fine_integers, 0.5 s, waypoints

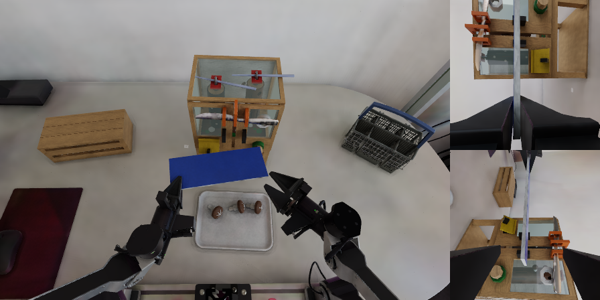R 266 -128 259, 69 72 1, 1 -3 100, 77. L 275 116 253, 97 -22 -3, -3 1 -100, 6. Camera 5 1 848, 52 -1 -85, -1 -100 1
26615,-12801,25949,7353,17598,18092,7705,27521,11564,25251,-11076,13985,-13524,592

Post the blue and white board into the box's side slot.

26565,-12507,25896,7047,17729,17891,7836,27231,10221,25684,-11062,13896,-13732,0
